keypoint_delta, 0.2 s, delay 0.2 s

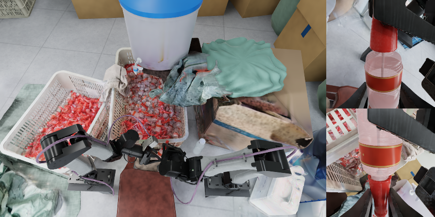R 33 841 292, -36 48 80, -84 -54 -5, 16. L -2 894 252, 90 42 -15, 15 -60 -79, 29. Camera 1324, 2 86 50, 100 -2 0

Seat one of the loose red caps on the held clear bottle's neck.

R502497503521515501477487498 L500500500496517525505482479
